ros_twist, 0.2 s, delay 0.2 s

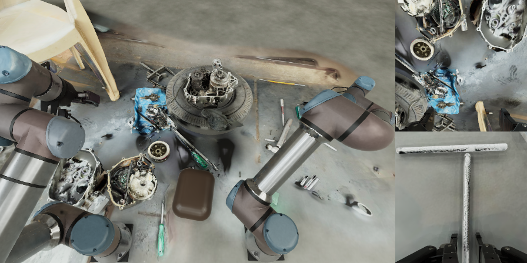R 597 -790 20, -1 0 -100, 67 75 0, 26. L 373 356 428, 46 -2 -89, 1 100 -1, 88. Camera -112 -13 980, 56 -2 -83, -1 -100 2

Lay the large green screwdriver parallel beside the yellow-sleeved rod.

right_twist: {linear: {x: 0.006, y: 0.040, z: 0.035}, angular: {x: 0.00, y: 0.01, z: 0.00}}
right_gripper: {position: 0.053}
left_twist: {linear: {x: 0.000, y: 0.000, z: 0.000}, angular: {x: 0.00, y: 0.00, z: 0.00}}
left_gripper: {position: 0.088}
